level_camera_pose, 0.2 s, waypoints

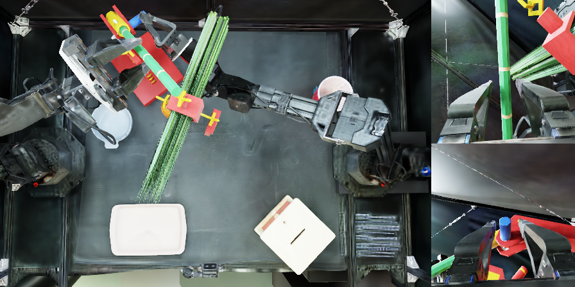R -140 691 318, -72 -32 61, -19 95 26, 34. L -114 553 192, 92 -24 32, 39 74 -55, 34. Camera 1005, 2 100 6, 100 -2 0
R465673330428468561481595526034 L471638298592476532539574445034

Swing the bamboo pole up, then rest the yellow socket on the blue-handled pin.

R471675325427468561481595526034 L465640296592476532539574445034
